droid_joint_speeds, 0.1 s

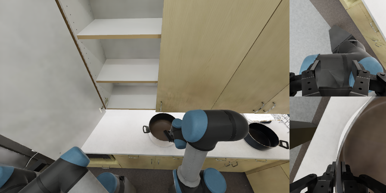R joints -182 -73 147 -164 -90 -115, 331 -167 135, -1 0 -100, 92 40 -1, 7. L joints -131 -144 119 -62 -96 0, -17 435 517, 4 -11 -99, 75 -65 10, 50. Camera -83 62 1161, 68 0 -73, -3 -100 -2

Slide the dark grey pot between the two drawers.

[-0.10, -0.01, 0.04, -0.04, 0.00, -0.10, 1.00, 0.00, 0.00, 0.00, 0.00, 0.00, 0.00, 0.41]
